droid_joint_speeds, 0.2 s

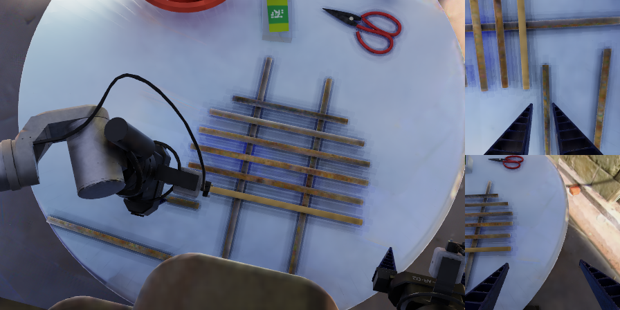R joints 42 -44 3 -145 -8 44 -57, 244 -315 131, 71 0 -71, 1 -100 0, 103. L joints -39 60 -58 -114 63 63 121, 272 139 60, -1 -32 -95, -100 2 0, 29. Camera 136 -15 1143, 21 5 -98, 21 -98 0

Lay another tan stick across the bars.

[0.00, 0.00, 0.00, 0.00, 0.00, 0.00, 0.00, 0.00, 0.15, 0.23, 0.03, 0.05, 0.13, -0.19, 0.26, 0.71]
